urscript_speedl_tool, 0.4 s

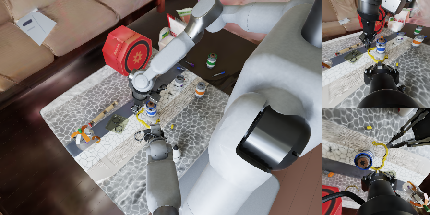R -133 928 619, -22 97 9, -40 0 -92, 12. L -43 929 523, -13 67 73, 98 0 18, 18. Camera 992, 0 82 58, 100 0 0

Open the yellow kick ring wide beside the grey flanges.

speedl(in_tool([-0.017, -0.050, 0.003, 0.00, 0.00, -0.01]), a=5) # right
rq_move(223) # right
speedl(in_tool([0.038, 0.015, 0.037, 0.01, 0.02, -0.01]), a=5) # left
rq_move(255) # left
